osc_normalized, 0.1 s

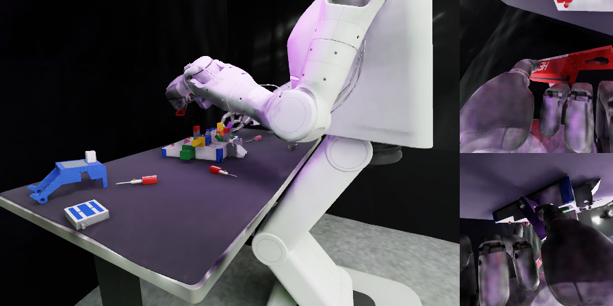R 486 -153 70, 16 62 -77, -92 -19 -35, 35, tips -41 -72 200, -37 -115 199, -18 -75 99, 1 -78 90, 19 -87 80. L 560 68 203, 44 -67 -60, 85 53 3, 27, tips -44 78 197, -43 115 198, -17 75 101, 3 76 93, 21 82 84. Camera -30 775 243, 47 -85 -26, -88 -48 0

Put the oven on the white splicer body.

[0.000, 0.000, 0.000, 0.000, 0.000, 0.000, 0.19, 0.000, 0.000, 0.000, 0.000, 0.000, 0.000, 0.000, 0.000, 0.000, 0.000, 0.000, 0.000, 0.000, 0.000, 0.000, 0.035, -0.079, -0.128, 0.079, 0.044, -0.093, 0.67, 0.000, 0.000, 0.000, 0.000, 0.000, 0.000, 0.000, 0.000, 0.000, 0.000, 0.000, 0.000, 0.000, 0.000, 0.000]
